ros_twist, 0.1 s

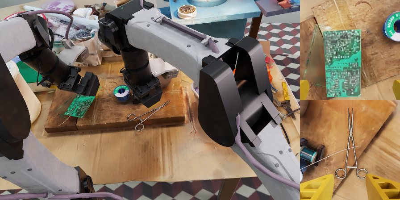R 299 157 106, 8 0 -100, -70 -72 -5, 35. L 293 353 125, 33 -5 -94, -12 -99 1, 94. Camera -83 -2 573, 61 24 -76, 22 -97 -12

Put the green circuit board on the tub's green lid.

right_twist: {linear: {x: 0.014, y: -0.011, z: -0.022}, angular: {x: 0.00, y: 0.00, z: 0.00}}
right_gripper: {position: 0.035}
left_twist: {linear: {x: 0.000, y: 0.008, z: -0.020}, angular: {x: 0.00, y: 0.00, z: 0.00}}
left_gripper: {position: 0.094}
